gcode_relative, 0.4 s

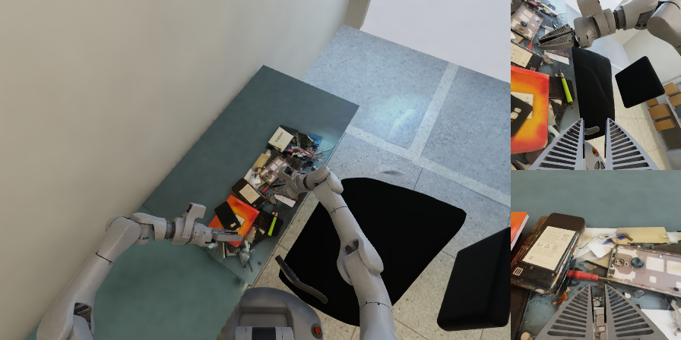R 695 -49 29, 29 51 -81, 88 -48 2, 17. L 425 99 185, 10 -83 -55, -53 -52 67, 31. Camera 73 11 1279, 50 2 -87, 1 -100 -1

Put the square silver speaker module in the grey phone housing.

T1 G91 G1 X-0.6 Y-1.5 Z-6.2 A0.0 B0.1 C0.2 S17.7
T2 G91 G1 X0.0 Y0.0 Z0.0 A0.0 B0.0 C0.0 S31.7
